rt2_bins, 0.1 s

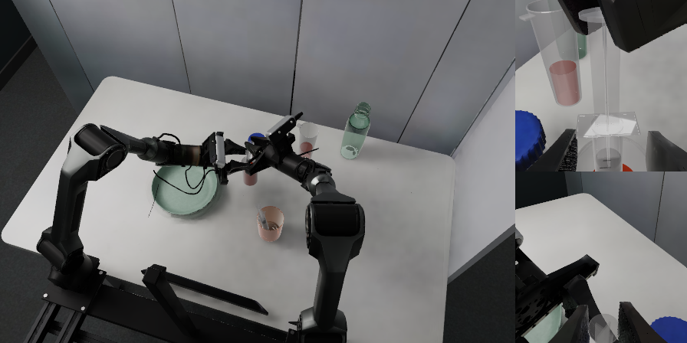R 411 -29 195, 44 84 -31, 87 -48 -6, 17. L 407 -13 119, 39 -87 -30, -91 -41 2, 37. Camera -209 -231 1119, 50 15 -85, 29 -96 0

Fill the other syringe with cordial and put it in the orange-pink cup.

0 128 127 132 128 128 128 255 123 136 133 131 130 127 150
